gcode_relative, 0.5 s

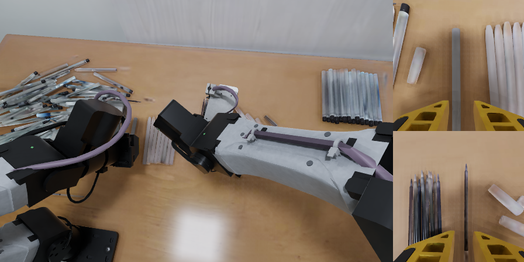R 308 26 24, 68 -8 -73, -13 -99 0, 14. L 223 235 36, 50 -2 -87, 5 -100 6, 20. Camera 56 6 554, 38 13 -91, 14 -99 -8

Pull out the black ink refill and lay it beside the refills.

T1 G91 G1 X2.3 Y3.7 Z40.0 A4.9 B-2.7 C-0.2 S50.0
T2 G91 G1 X7.7 Y-3.9 Z40.9 A-4.8 B-9.5 C0.5 S49.9
